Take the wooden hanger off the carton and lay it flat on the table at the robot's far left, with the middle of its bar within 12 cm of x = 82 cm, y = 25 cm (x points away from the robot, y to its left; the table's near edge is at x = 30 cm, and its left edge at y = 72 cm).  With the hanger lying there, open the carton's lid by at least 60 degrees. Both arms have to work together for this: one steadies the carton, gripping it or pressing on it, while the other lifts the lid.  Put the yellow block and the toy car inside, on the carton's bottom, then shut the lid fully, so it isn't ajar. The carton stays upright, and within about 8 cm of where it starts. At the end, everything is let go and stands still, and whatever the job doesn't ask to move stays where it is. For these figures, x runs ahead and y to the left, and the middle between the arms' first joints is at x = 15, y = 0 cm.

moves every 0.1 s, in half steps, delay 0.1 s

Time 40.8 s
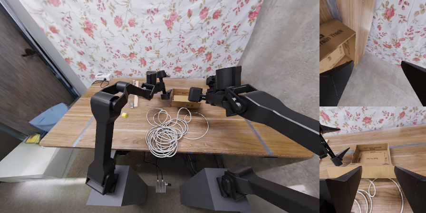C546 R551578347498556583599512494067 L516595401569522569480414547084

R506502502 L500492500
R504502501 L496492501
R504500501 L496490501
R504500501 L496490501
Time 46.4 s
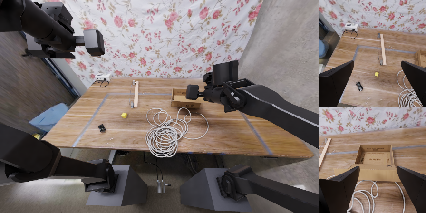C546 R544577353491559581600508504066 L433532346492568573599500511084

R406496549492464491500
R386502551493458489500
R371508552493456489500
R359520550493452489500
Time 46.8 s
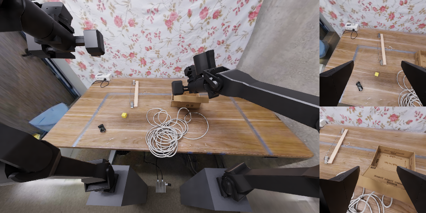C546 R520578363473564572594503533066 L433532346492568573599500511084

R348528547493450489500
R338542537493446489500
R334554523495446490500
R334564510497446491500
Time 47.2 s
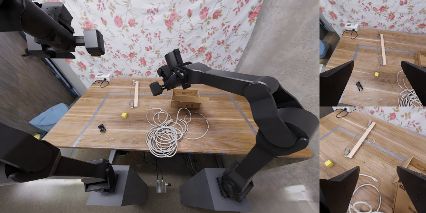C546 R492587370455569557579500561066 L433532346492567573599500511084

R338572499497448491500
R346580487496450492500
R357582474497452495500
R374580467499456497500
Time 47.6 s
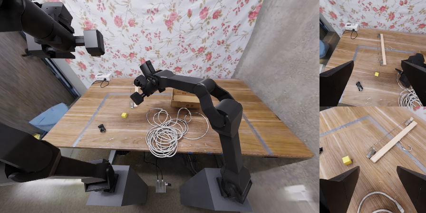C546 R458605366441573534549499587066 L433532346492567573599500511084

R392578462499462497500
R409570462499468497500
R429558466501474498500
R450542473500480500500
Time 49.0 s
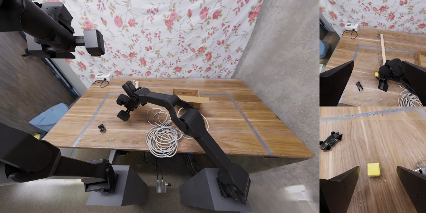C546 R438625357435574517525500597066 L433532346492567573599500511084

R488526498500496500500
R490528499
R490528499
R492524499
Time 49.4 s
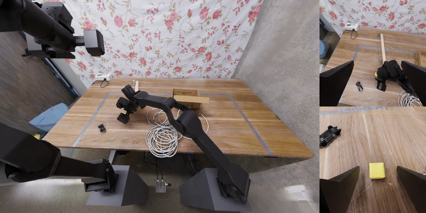C546 R436630357435574515523500597066 L433532346492567573599500511084

R494512500500498500460
R496502499500498500460
R498498499500498500460
R500500500500500500471
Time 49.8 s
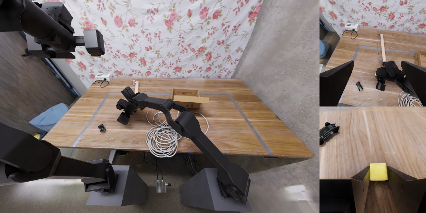C546 R435632356435574515523501597022 L433532346492567573599500511084

R500500500500500500478
R500502500500500500480
R500500500500500500480
R500500500500500500480
R500470500
R503440499
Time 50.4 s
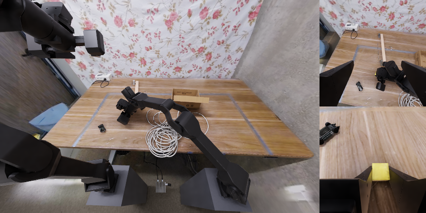C546 R435629356435575514522501597020 L433532346492567573599500511084

R523430512500504500490
R546436526502510501490
R557444531500512500490
R560446530500510500490
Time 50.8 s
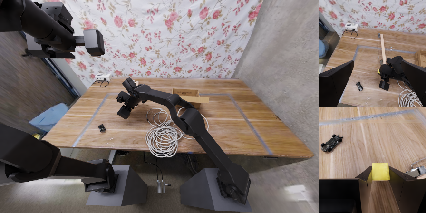C546 R442617361436574518528500596020 L433532346492567573599500511084

R558442530500510500490
R557444531500510500490
R534464520500506500490
R511488506
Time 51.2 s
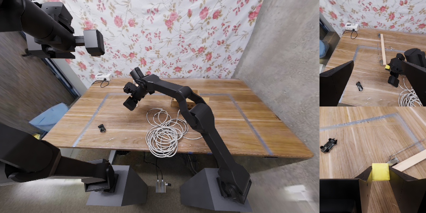C546 R453607367437574523534500594020 L433532346492567573599500511084

R497500497
R497502497
hold
hold
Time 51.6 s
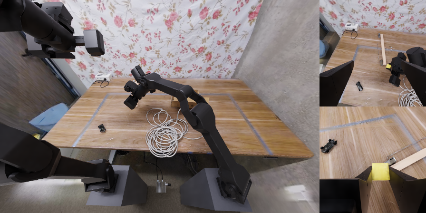C546 R452607366437574522533501594020 L433532346492567573599500511084

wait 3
R524502516497508497490
R592510560489532488490
R680516604480558479490
R761518622469582473490
R808516602465594472490
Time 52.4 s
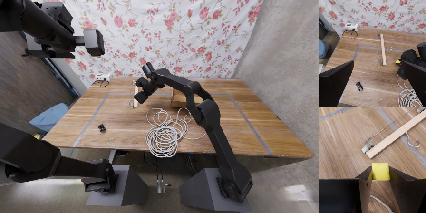C546 R483609383456585530564505577020 L433532346492567573599500511084

R819510561465598472490
R796504522466590474490
R736500494471570480490
R644496484483544488490
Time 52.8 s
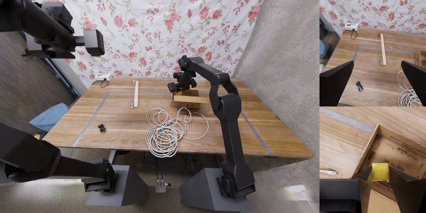C546 R542610389492596525597501524020 L433532346492567573599500511084

R554498490493518496490
R507500498
hold
hold
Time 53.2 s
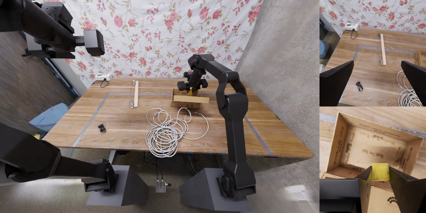C546 R548609388496597523598500517020 L433532346492567573599500511084

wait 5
R500510500
R500524500498500499490
R499532502
R499532502496500499490
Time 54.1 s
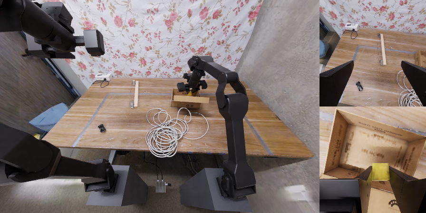C546 R548613388496597522598500517020 L433532346492567573599500511084

R499530502
R497530501496500499490
R499530502
R497530501
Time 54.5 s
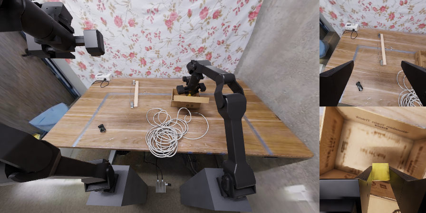C546 R548619388496598520598500517020 L433532346492567573599500511084

R497530501498500499490
R499532502496502501490
R499530502
R499530502496500499490
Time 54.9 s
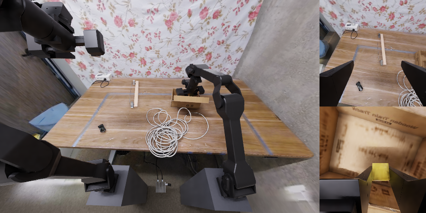C546 R548625389497598519599500517020 L433532346492567573599500511084

R497528503
R495528503496500499490
R500518500498502499525
R500508500500500500525
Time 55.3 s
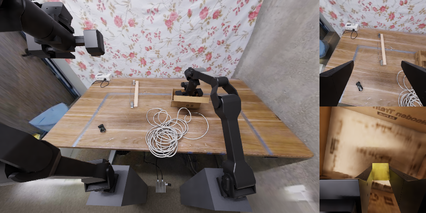C546 R548630389497599516599500516032 L433532346492567573599500511084

R501500498500500500523
hold
hold
hold
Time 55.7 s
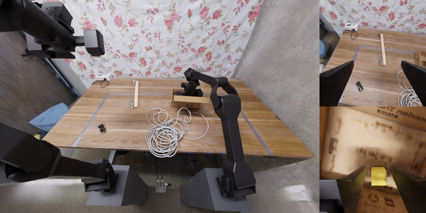C546 R548630389497599517599500516045 L433532346492567573599500511084

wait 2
R500460500504500501500
R498420499510500501500
R500394500514500502500
R501396498512500502500
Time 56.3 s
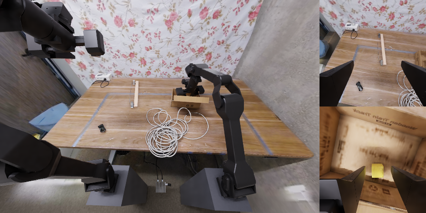C546 R548614389496597523599500516045 L433532346492567573599500511084

R481418494510496501521
R461438491510492501521
R470472494506494502510
R490492499
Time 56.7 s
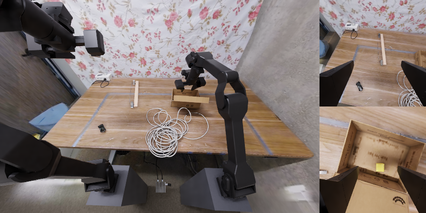C546 R542604388494596528598500521067 L433532346492567573599500511084

hold
hold
hold
hold
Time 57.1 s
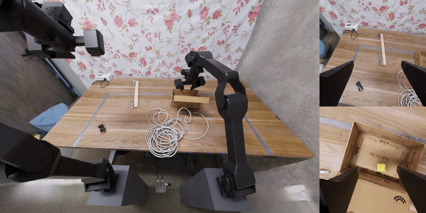C546 R543604389494596528598500520066 L433532346492567573599500511084

hold
R489502503503498499500
R454510510507492498500
R407516520515486499500
R358526522522482499500
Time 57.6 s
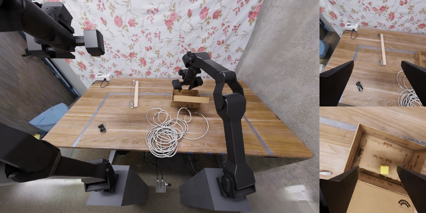C546 R530607391493594534596497526066 L433532346492567573599500511084

R314532514527478501500
R277534494530474504500
R249530468534470507500
R235530435534470511500
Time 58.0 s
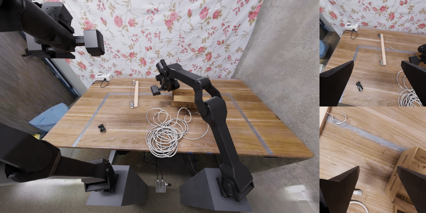C546 R485614388483584551590492543066 L433532346492567573599500511084

R234528401534470518500
R242526368530470523500
R264522342527472526500
R295518329523474527500
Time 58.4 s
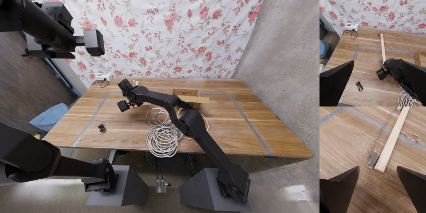C546 R434620361459567561580494560066 L433532346492567573599500511084

R333514331517478527500
R374512351511482523500
R414508383509486518500
R452506429505492510500
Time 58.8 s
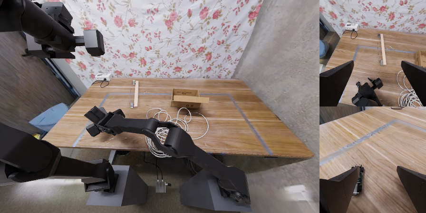C546 R412622335443556561573499569066 L433532346492567573599500511084

R483502475
hold
hold
hold
